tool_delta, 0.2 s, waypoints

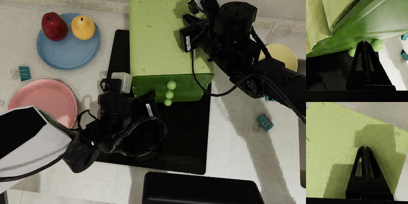R 81 529 356, -40 46 79, 89 1 45, 0. L -1 630 205, 53 50 68, 80 -56 -21, 0. Camera 760, 0 96 28, 100 0 0

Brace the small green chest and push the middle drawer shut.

R489500503500497500500 L503500500500500500500
